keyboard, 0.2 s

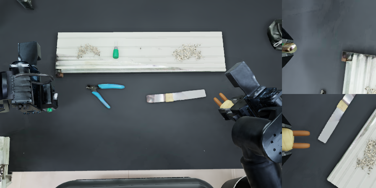R 279 793 201, -22 94 26, 78 1 63, 40. L -244 794 206, 0 100 4, 99 0 14, 17. Camera 863, 3 96 29, 100 -3 0

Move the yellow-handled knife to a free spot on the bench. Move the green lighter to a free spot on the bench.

R> d39 w24 e5 x40 L> a27 w20 e3 x17
